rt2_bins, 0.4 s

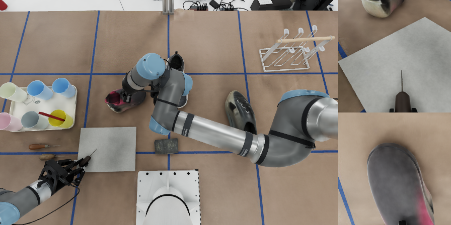R 457 193 107, 8 48 -87, -100 5 -6, 0. L 161 373 22, 49 -38 -79, -61 -79 0, 27. Camera 150 0 859, 27 -1 -96, -1 -100 1

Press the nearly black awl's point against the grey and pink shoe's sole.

0 128 128 128 128 128 128 255 128 127 134 128 128 128 255
